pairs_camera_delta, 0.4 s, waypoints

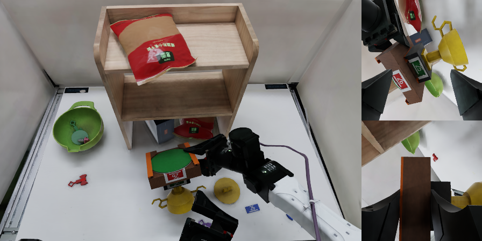R 29 106 688, -69 -12 71, 19 92 34, 40. L 41 226 573, 27 -31 91, -26 89 38, 88. Camera 831, 2 -56 -83

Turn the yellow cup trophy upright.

R: position x=+12 y=+14 z=+20 rotation rx=-2.8 ry=+3.1 rz=-0.3 grip=-40 | L: position x=-30 y=+1 z=+36 rotation rx=+12.0 ry=-25.3 rz=+34.3 grip=+1
